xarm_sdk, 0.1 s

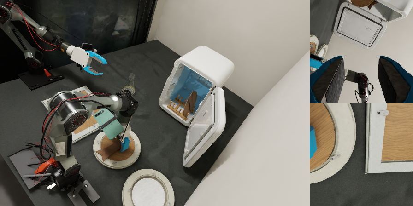R 249 -295 34, 4 3 -100, -22 98 2, 69. L 277 60 228, 54 -84 -1, 36 23 91, 49. Camera -44 -707 863, 52 50 -69, 83 -50 27
right.set_servo_cartesian([249.0, -295.4, 33.5, 179.1, 2.8, -167.3])
right.set_gripper_position(374)
left.set_servo_cartesian([277.2, 60.0, 228.1, 90.3, 25.2, 32.7])
left.set_gripper_position(267)

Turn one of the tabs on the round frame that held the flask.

right.set_servo_cartesian([249.3, -299.5, 49.4, 179.5, 5.6, -167.2])
right.set_gripper_position(378)
left.set_servo_cartesian([277.1, 60.1, 227.9, 90.5, 25.3, 32.8])
left.set_gripper_position(269)
